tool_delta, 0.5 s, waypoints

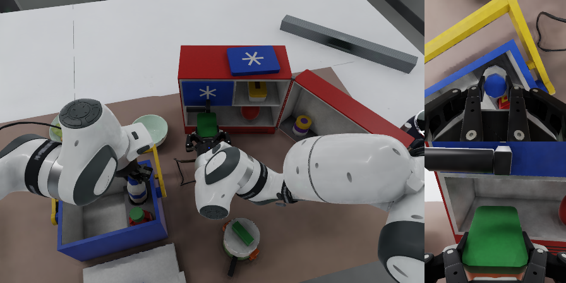R -14 738 538, -6 32 95, 100 -2 7, 67. L -216 692 335, 0 99 13, 97 3 -24, 35. Camera 834, 0 83 55, 100 0 0

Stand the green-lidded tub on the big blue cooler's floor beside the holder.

R505491417495502503460 L483497517495511499465
